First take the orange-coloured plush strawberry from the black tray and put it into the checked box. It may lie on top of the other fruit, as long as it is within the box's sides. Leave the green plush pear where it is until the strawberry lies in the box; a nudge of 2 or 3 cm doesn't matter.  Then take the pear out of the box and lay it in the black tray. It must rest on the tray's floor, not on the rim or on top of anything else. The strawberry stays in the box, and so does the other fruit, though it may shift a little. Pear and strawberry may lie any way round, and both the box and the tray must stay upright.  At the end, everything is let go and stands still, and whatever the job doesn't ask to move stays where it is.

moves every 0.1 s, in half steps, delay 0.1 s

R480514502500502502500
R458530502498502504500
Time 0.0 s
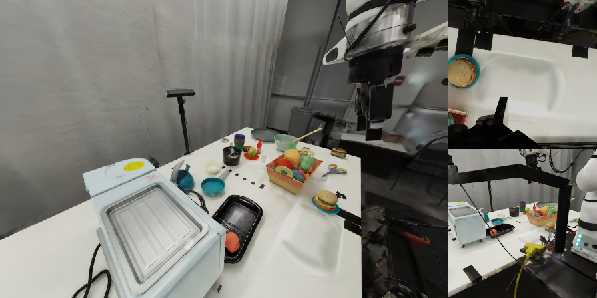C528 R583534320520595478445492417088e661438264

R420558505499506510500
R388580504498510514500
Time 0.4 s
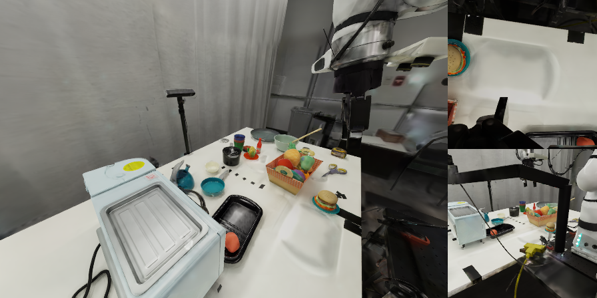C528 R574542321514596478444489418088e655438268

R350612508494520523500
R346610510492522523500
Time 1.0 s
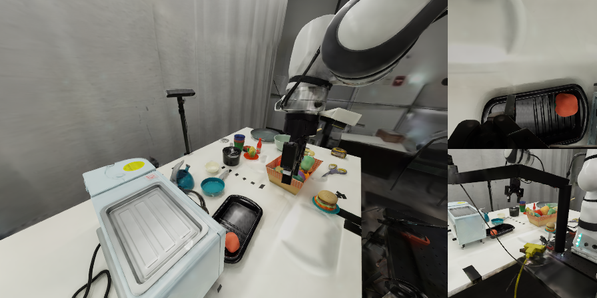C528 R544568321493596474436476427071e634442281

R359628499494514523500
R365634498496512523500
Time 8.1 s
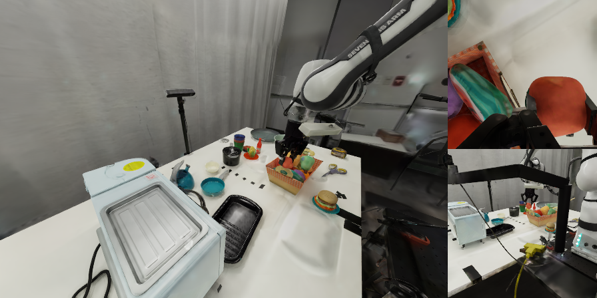C528 R569583369493600494404492473042e629448295

R637524594508528485490
R613554578507518489490
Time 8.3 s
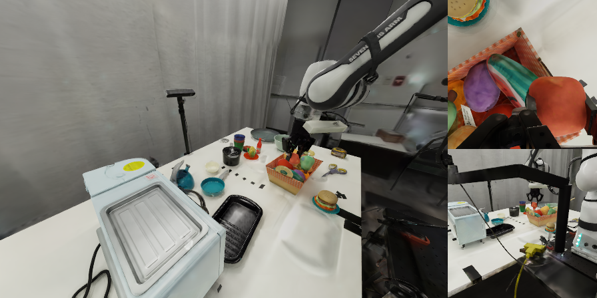C528 R579583377496600497402496481042e630448296

R590580567505510491490
R553592549506502495490
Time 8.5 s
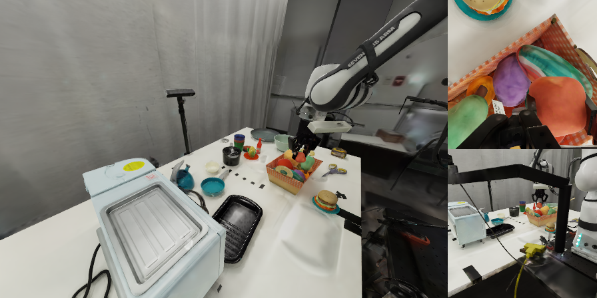C528 R589586382498600497401498487042e631449299

R526596533
R502578522
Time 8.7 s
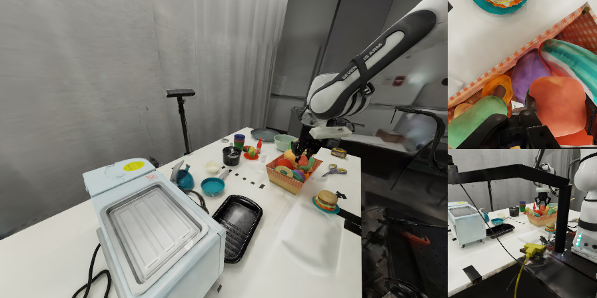C528 R594593385500600498401500487042e629452303

R490560517
R488534515
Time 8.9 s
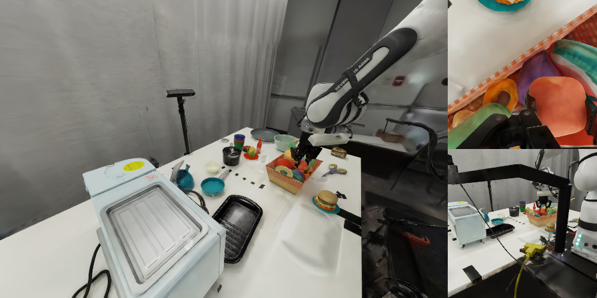C528 R595599385501600498401501487042e626455306

R490516515
R492504517504500504522
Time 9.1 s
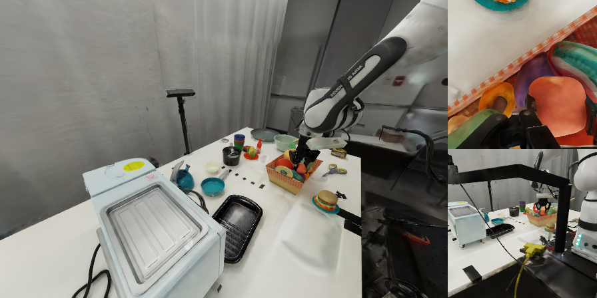C528 R595603385501600498401501487042e625456308

R494498515504500504522
R493496513504500504522
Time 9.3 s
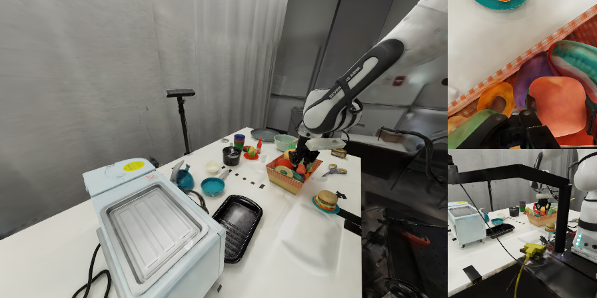C528 R594603386501600498401501487045e624457308

R493496513504500504515
R493498511504500502507
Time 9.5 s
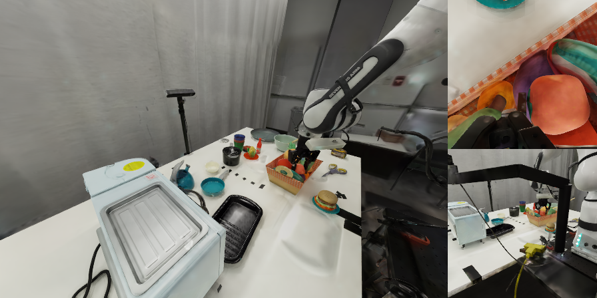C528 R594603386501600498401501487060e624457308

R495498509
R497500506
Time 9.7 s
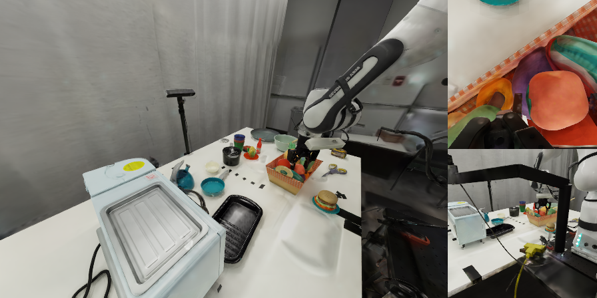C528 R594603387501600499401501487064e624457308

hold
hold
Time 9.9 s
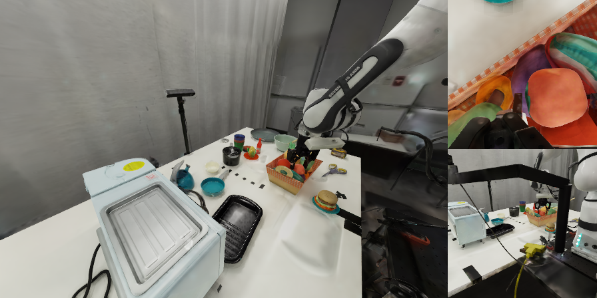C528 R594602387500600499401500487064e624457308

hold
hold
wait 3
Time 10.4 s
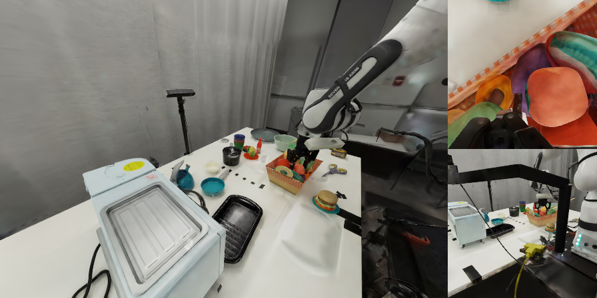C528 R594603387501600500401500487064e624457309

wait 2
R500480498
R500460498
R511430505
R525402507
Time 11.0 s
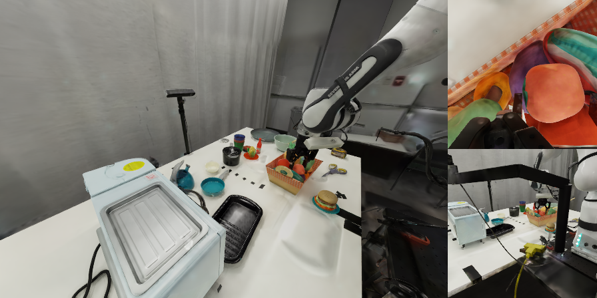C528 R593602388500600500401500487064e624457308

R561404522496500498524
R588418537496498498524
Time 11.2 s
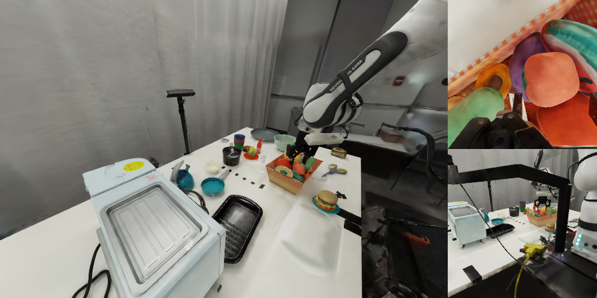C528 R593596390499600501401499488065e626455307

R605446543496498496521
R609472545496498496512
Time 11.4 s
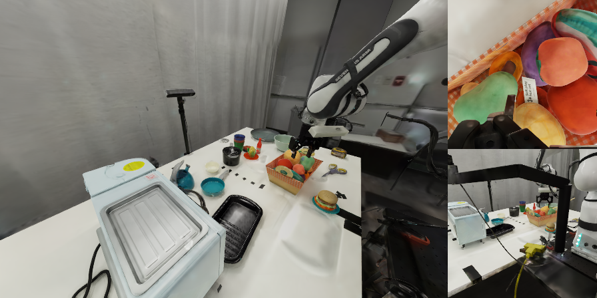C528 R598591394498600501401498488080e629453306

R592486536495498494500
R573492528495498494500
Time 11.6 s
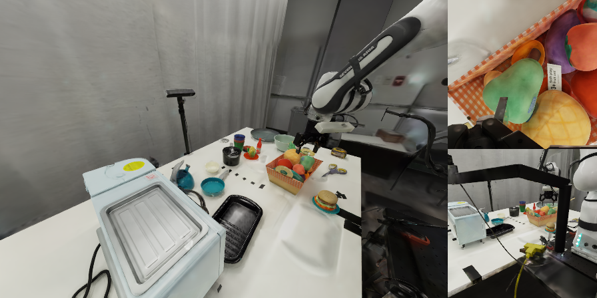C528 R606589398498600502401499488088e632452306

R544496515494498497500
R525498505494498497500
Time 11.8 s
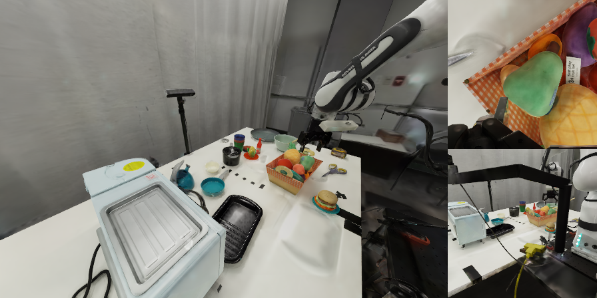C528 R611588401498600502401499488088e633452307

R514500499494498497500
R510498495496500496500
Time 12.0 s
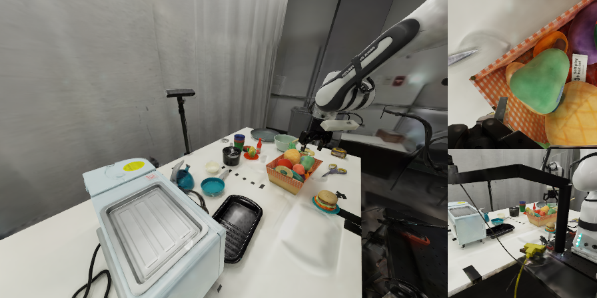C528 R612588402499600502401499487088e633453308

R510498495496500496500
R509498493496500496500
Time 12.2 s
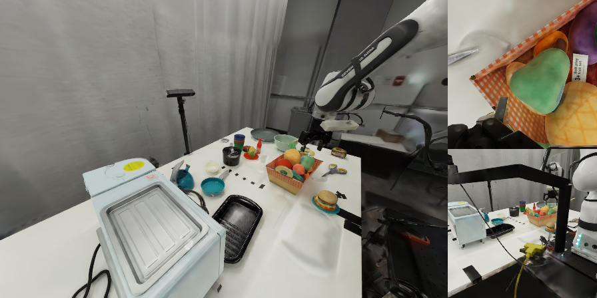C528 R612589402499600501401499487088e633453308

R510496495
R510496497
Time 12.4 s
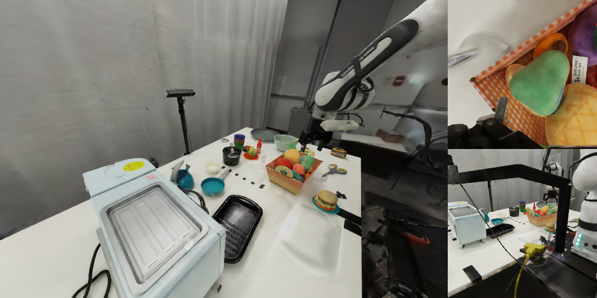C528 R612589401499600500401499487088e633453308

R510498501
R508498501
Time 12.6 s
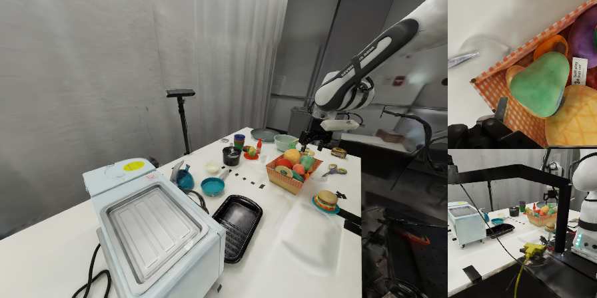C528 R612588401499600500401499487088e633453308

R506498499
hold
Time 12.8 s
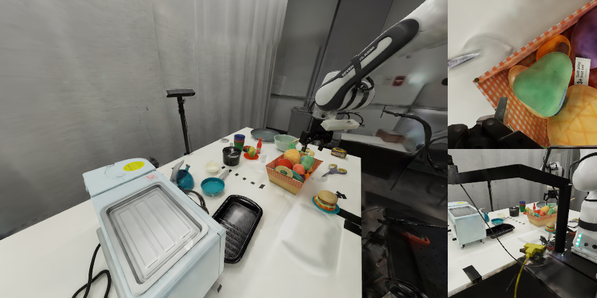C528 R613588401500600500401500486088e633453308

hold
hold
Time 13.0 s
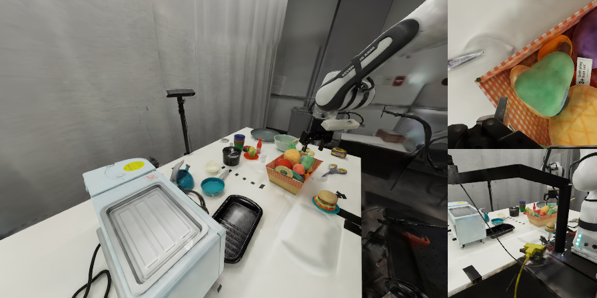C528 R613588401500600500401500486088e633453308

hold
R500524498
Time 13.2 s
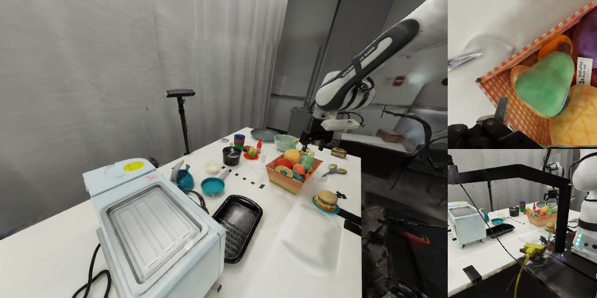C528 R613588401500600500401500487088e633453308

R500548500500498500500
R500570500
